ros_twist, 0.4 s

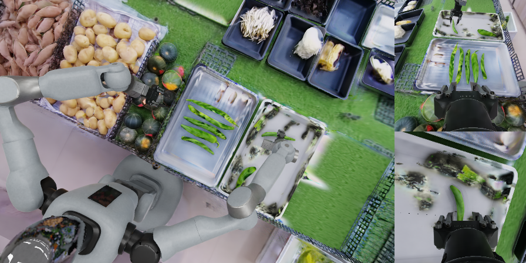R 640 -585 18, 38 -7 -92, 91 19 37, 50. L 516 -4 227, 10 -56 -83, -99 -5 -9, 39. Camera 392 -215 1354, 6 2 -100, 44 -90 0

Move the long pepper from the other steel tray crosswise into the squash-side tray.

right_twist: {linear: {x: 0.007, y: -0.001, z: -0.037}, angular: {x: 0.00, y: 0.00, z: 0.00}}
right_gripper: {position: 0.051}
left_twist: {linear: {x: 0.000, y: 0.000, z: 0.000}, angular: {x: 0.00, y: 0.00, z: 0.00}}
left_gripper: {position: 0.039}
